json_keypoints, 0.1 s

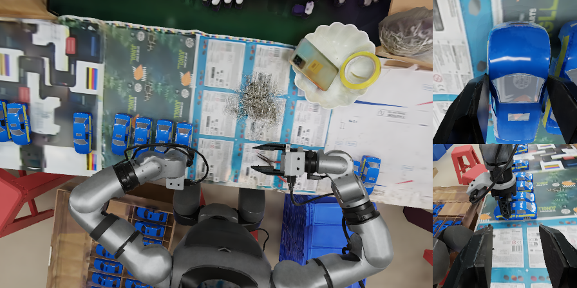R 231 -59 197, -12 94 -32, 99 7 -14, 39. L 190 134 35, -1 1 -100, 0 100 1, 48. Camera 363 53 804, -18 -2 -98, 12 -99 0
{"right": {"points": [245.3, -171.7, 234.6, 202.1, -60.9, 200.9, 260.7, -56.5, 192.6]}, "left": {"points": [191.3, 133.6, 155.5, 190.1, 168.1, 35.7, 189.9, 100.4, 35.3]}}

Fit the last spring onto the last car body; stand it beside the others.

{"right": {"points": [244.9, -171.6, 234.6, 201.4, -60.9, 200.7, 260.9, -56.5, 192.3]}, "left": {"points": [190.2, 133.3, 147.7, 188.6, 146.2, 27.9, 188.4, 122.5, 27.6]}}
